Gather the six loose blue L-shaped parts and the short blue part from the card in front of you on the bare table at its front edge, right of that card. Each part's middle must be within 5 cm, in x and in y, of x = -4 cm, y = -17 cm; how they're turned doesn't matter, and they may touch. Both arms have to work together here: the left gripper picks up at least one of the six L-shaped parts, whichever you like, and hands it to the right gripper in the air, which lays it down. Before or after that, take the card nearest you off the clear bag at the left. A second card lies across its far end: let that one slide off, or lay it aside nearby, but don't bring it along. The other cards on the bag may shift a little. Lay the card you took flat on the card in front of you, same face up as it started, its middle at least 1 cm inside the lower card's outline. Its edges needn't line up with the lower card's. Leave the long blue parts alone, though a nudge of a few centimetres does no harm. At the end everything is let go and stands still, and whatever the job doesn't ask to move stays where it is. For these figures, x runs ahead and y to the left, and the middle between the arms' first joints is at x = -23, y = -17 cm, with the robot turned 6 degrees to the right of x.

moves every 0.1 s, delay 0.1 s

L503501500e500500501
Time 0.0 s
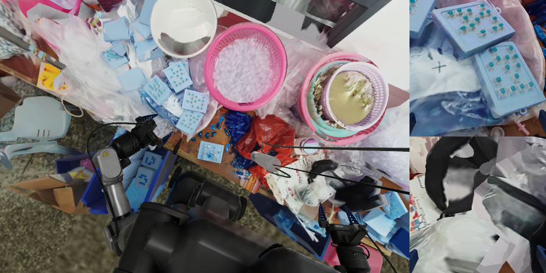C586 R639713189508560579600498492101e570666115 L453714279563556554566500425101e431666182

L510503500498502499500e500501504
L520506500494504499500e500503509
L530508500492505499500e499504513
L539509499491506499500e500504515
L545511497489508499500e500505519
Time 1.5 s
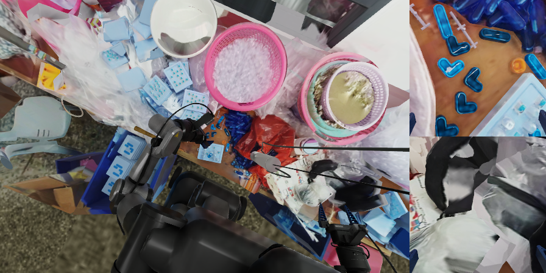C586 R639713189508560579600498492101e570666115 L502730268551586505555472422101e433670211

L514504495501500513500e504496526
L510503497503499513500e504495524
L507502500504498512500e504495522
L505501502505497510500e504495520
L503500503505497508500e503495517
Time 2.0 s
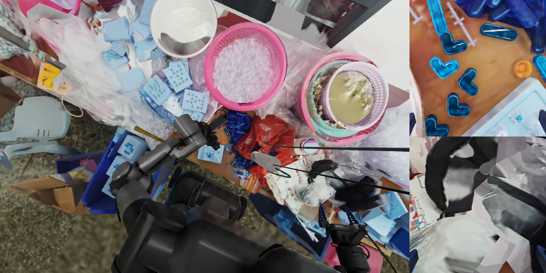C586 R639713189508560579600498492101e570666115 L507732267530595510564487424101e435668223

L502499503505498507500e503495514
L501499503505498505500e502496512
L501499503504499503500e501497508
L501499502502500502500e501498505
Le501499503
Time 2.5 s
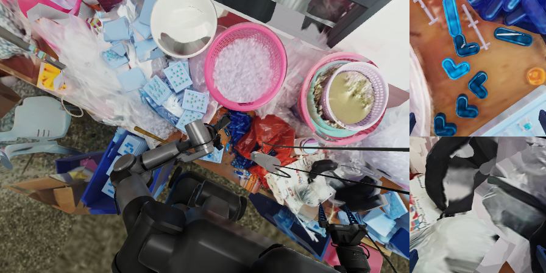C586 R639713189508560579600498492101e570666115 L507732268520596518568499427101e436666229

hold
hold
hold
hold
L501505501500500500460
L502510503500500500460
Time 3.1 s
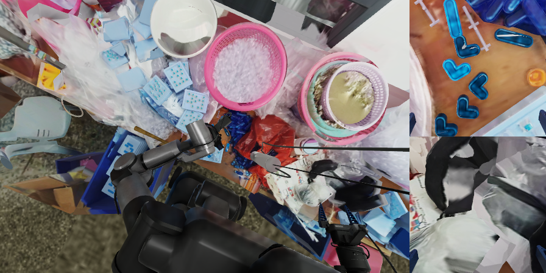C586 R639713189508560579600498492101e570666115 L507732269520596518568500427095e437666230

L503513502500500500460e498494510
L503513501500500500462e497491513
L500513501500501501475
L501512501500500500489
L502512501
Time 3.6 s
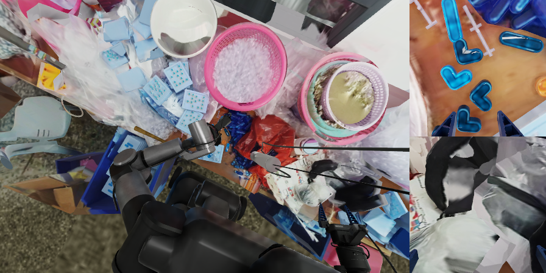C586 R639713189508560579600498492101e570666115 L508738270519596519568500427033e437664233

L502513500e500496507
L502514499e500495509
L500512501
L501512500
L501512500
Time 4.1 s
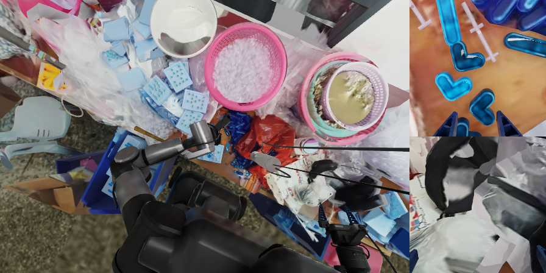C586 R639713189508560579600498492101e570666115 L508744270519596519568500427032e437663235

L502510499
L501509499
L501507498e500498504
L501505498e500497505
L500502500500501500469
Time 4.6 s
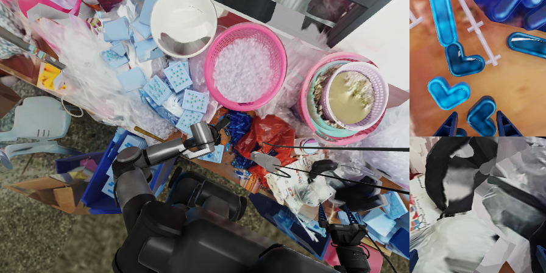C586 R639713189508560579600498492101e570666115 L509749270520596519568500427032e438664235

L501500500500500500469
L500500499500500500482
L500500499499500500487
L501500499499500500487
L500500500500500500487
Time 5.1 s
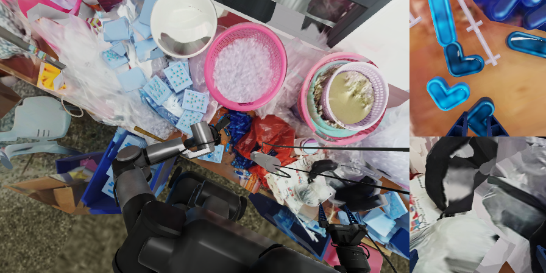C586 R639713189508560579600498492101e570666115 L509749270519596518568500427014e438663235

L501495500
L501489500
L500486500
L501485501
L501485501
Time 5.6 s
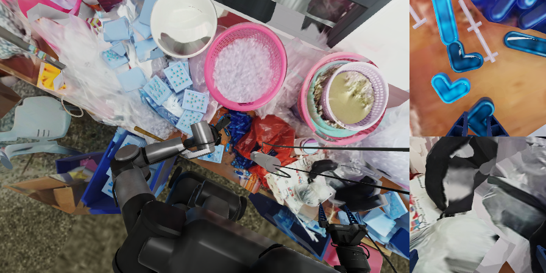C586 R639713189508560579600498492101e570666115 L508745270519596518568501427014e437662236

L501485501e495490510
L501485501e495488512
L501486500
L501492500
L501497500
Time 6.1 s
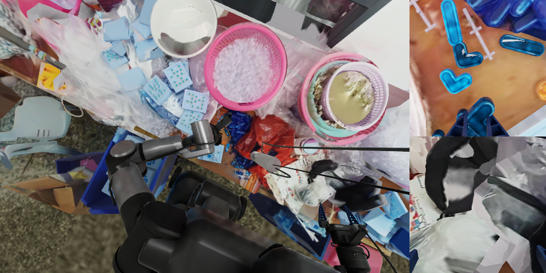C586 R639713189508560579600498492101e570666115 L509738270519596519568500427014e435658240

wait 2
L502499499500501499490e500500500
L505500495499506500490e501500501
L509501487499512501490e504501502
L514502480499518501490e507502503
L518503473499523500490e508503503
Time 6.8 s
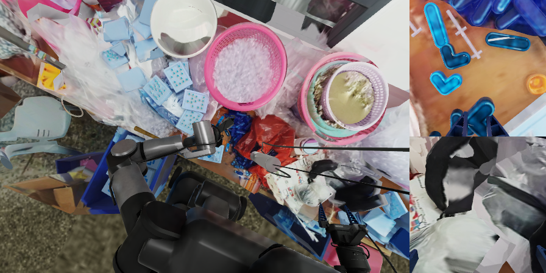C586 R639713189508560579600498492101e570666115 L511738267520597516559501419014e436658241

L519503469498527500490e510503504
L520503464498530501490e512503505
L520502463499532501490e514503506
L518501460499534500490e514502506
L516501460499535499490e513502505
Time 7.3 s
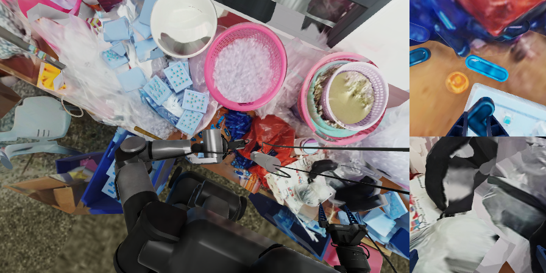C586 R639713189508560579600498492101e570666115 L519739251523597502509500400014e442659243

L514501460499534499490e513502505
L512500462499533499490e514502505
L508500464499532499490e513501505
L506500468499529498490e511501504
L504500471499525498490e510501503
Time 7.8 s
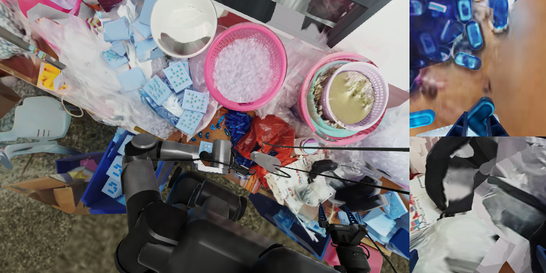C586 R639713189508560579600498492101e570666115 L524740233522597487451500413014e448660246

L503499476499520499490e509501503
L502499482499515499490e507501502
L501500489500509499490e504500501
L501500494500504499490e502500500
L502500497
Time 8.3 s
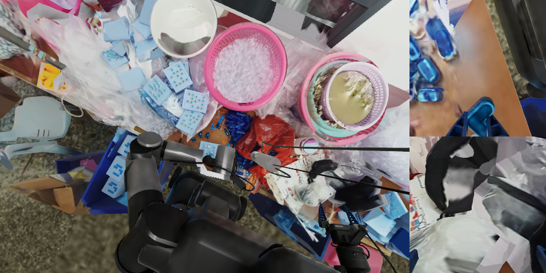C586 R639713189508560579600498492101e570666115 L524740224519596481429500429014e451660247

L502500499
hold
hold
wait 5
L500505500
L500511500
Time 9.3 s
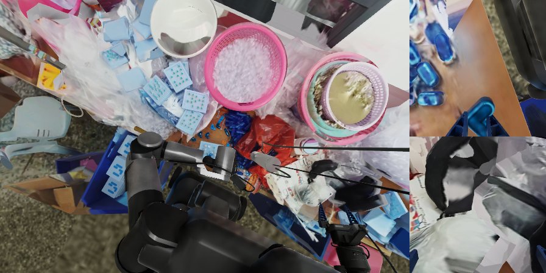C586 R639713189508560579600498492101e570666115 L525740224519596481428501430014e451660247

L499514499
L499514499e504498504
L499512499e505497505
L498511501
L498509501
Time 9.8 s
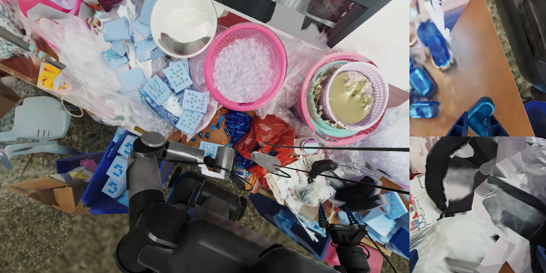C586 R639713189508560579600498492101e570666115 L525746224520596481428501430014e452660247

L499507500
L499505499
L499503499
L500501499499499501514
L500500499499499501514
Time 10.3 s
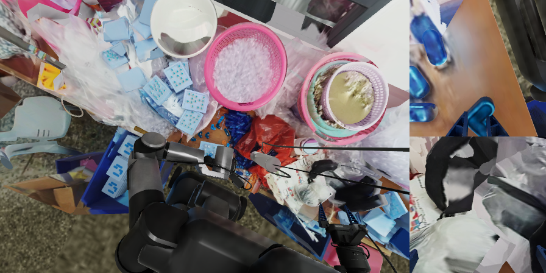C586 R639713189508560579600498492101e570666115 L525749224519596481428500430015e452661247

L500500500500500500512
hold
hold
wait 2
L499494500
L499489500
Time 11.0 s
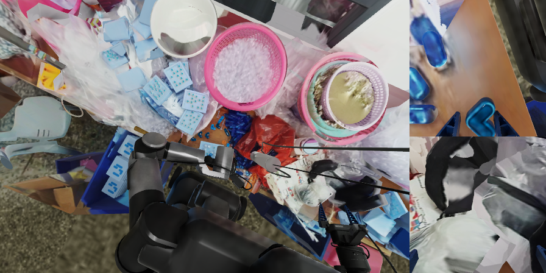C586 R639713189508560579600498492101e570666115 L525748224519596481428500430027e453661247

L500486501e501491510
L501485501e502490511
L500486501
L499486500
L499486501
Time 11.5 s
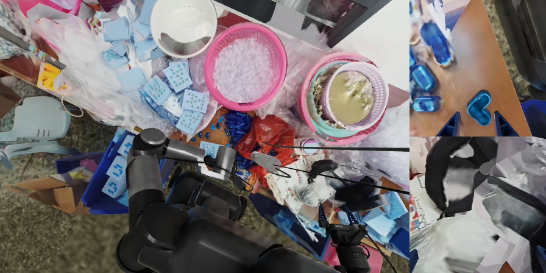C586 R639713189508560579600498492101e570666115 L525742223519596481428500430027e453657250

L501485501
L501491501e503491509
L501496502e503493507
L498500501
hold
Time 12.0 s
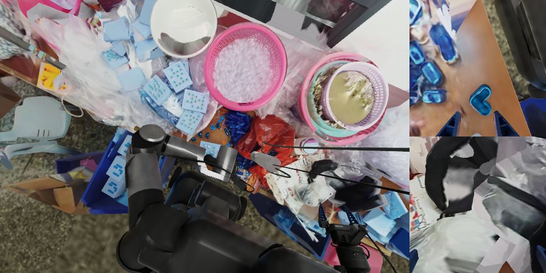C586 R639713189508560579600498492101e570666115 L525737224519596481429501430027e453655253

hold
Le500500500
L498501501500503501500e501499501
L496501502501507501500e502497503
L495502503502511501500e503496504
L494502504502514501500e503495505
L492502506502516501500e504494506
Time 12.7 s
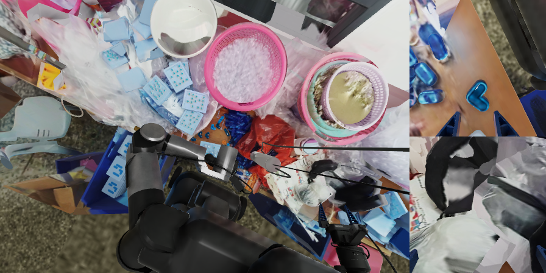C586 R639713189508560579600498492101e570666115 L523738224516597480420501440027e454654254

L491502507502519501500e504492507
L491503508502521501500e505492507
L491503509502522501500e506491508
L489502510502523502500e506490508
L489501511501524502500e506490508
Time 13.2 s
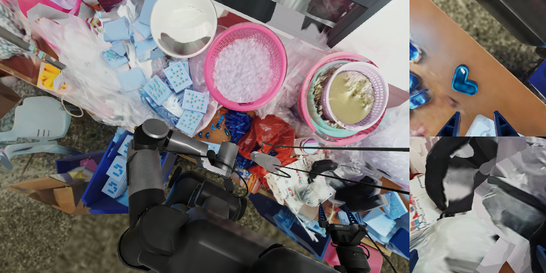C586 R639713189508560579600498492101e570666115 L519739228507598479403501474027e456650257

L489501512501525502500e506489508
L488501514501525501500e506489508
L488500514500525501500e505488508
L489499514500524502500e506488508
L491498513499523502500e507489507
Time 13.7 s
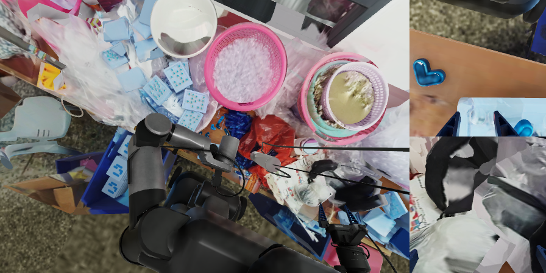C586 R639713189508560579600498492101e570666115 L513739234495598479402499521027e459644261

L490498513499523501500e506489507
L491498513499521501500e505489506
L491497513499519501500e505490505
L493497512498517501500e505491505
L493497511498515501500e504492504
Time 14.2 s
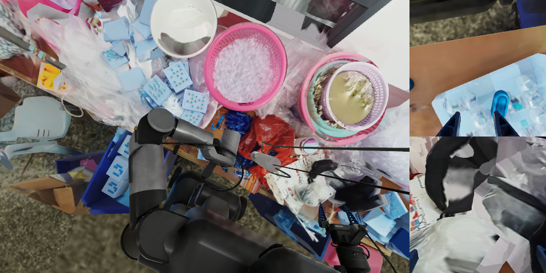C586 R639713189508560579600498492101e570666115 L508738239485597480418499558027e461639264

L495498509499512501500e504493503
L495498507499510501500e503494503
L497498505499507501500e502496502
L498499504500504501500e501497501
L499499502e501498501
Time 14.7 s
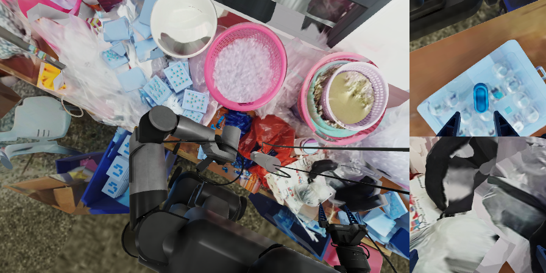C586 R639713189508560579600498492101e570666115 L506737243480596481431500572027e463637266

hold
hold
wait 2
L498503498500499500500
L496506497500498500500
L495508497500497500500
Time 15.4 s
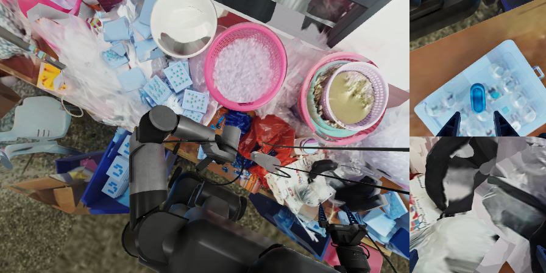C586 R639713189508560579600498492101e570666115 L505738243480596481431499572027e463636266

L496508498500497500500
L498510500e502499501
L499511501e505499501
L500510501
L500509500
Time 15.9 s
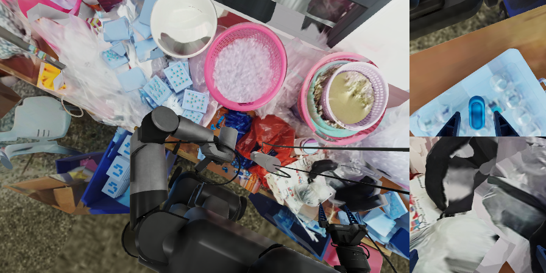C586 R639713189508560579600498492101e570666115 L504742242480596481429499570027e463637265

L500507500
L500505500
L501503500500500499473
L501501500500500499473
L500500501500500500486
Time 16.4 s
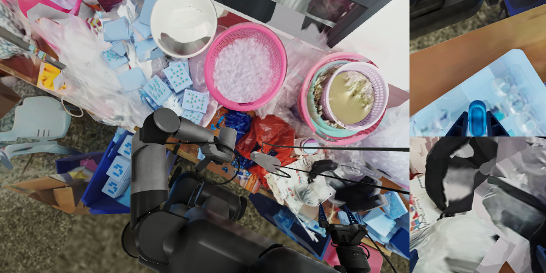C586 R639713189508560579600498492101e570666115 L504745242481596481428500570013e464639265

L500500501500500500490
L500500501500500500490
L500500501500500500490
L500495501
L500489501
L501486502
L502485502
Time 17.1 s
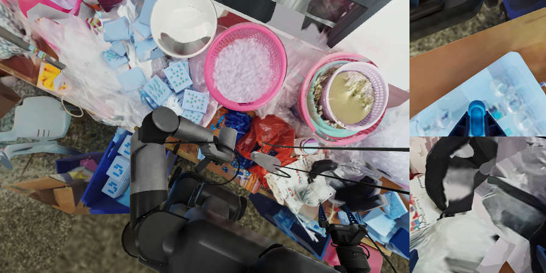C586 R639713189508560579600498492101e570666115 L504742242480596480429500570011e463637265

L502485502
L502485502
L502491502e502489504
L502497501e503493503
hold
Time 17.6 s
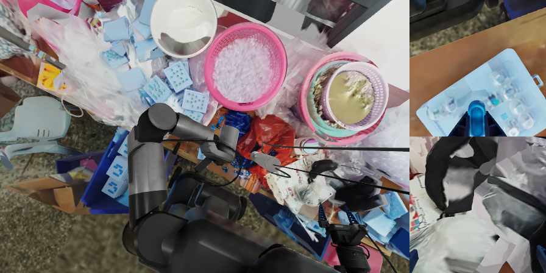C586 R639713189508560579600498492101e570666115 L504736242481596480429500570011e463633267

hold
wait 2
L501500500500499500490e499500500
L502501499501496499490e499502499
L505502497501492499490e498505498
L508502495501489499490e497507497
